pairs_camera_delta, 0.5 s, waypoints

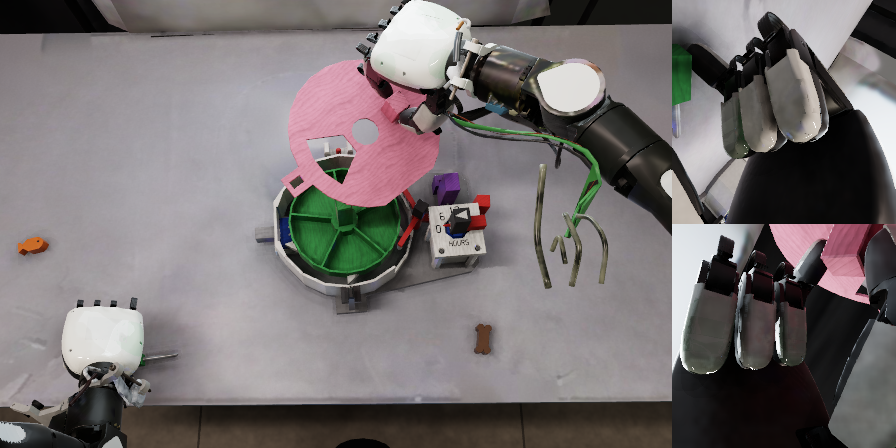R 75 -149 754, -41 45 80, 64 76 -10, 23, tips 32 94 73, 37 48 77, 25 72 2, 41 69 -11, 56 66 -23. L -300 193 840, 19 30 93, -14 -93 33, 14, tips 29 -92 71, 31 -56 77, 11 -76 7, 25 -76 -5, 41 -76 -18. Camera 856, -3 -33 -94

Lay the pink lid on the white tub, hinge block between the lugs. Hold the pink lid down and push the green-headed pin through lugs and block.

R: position x=-52 y=+27 z=-45 rotation rx=-4.8 ry=+1.2 rz=-34.0 grip=-23 | L: rotation rx=+0.0 ry=+0.0 rz=+0.1 grip=-14 thumb thumb_x=+0 thumb_y=+0 thumb_z=+0
